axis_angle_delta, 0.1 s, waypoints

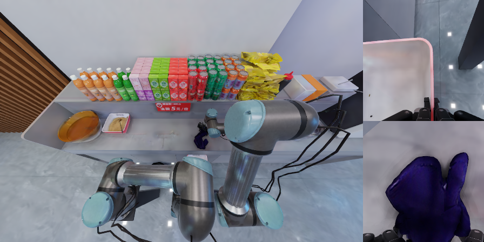R 506 -203 9, 0 0 -100, -64 -77 0, 78. L 157 -145 -172, 21 -25 -94, -98 0 -22, 6. Camera 82 4 877, 54 0 -84, 0 -100 0

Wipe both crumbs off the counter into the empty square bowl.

right position: 3.4 0.3 -0.1; rotation: 0.02 0.91 0.41 0.5; gripper: 7.8
left position: -2.8 1.3 3.3; rotation: -0.83 -0.49 -0.27 0.4; gripper: 0.0
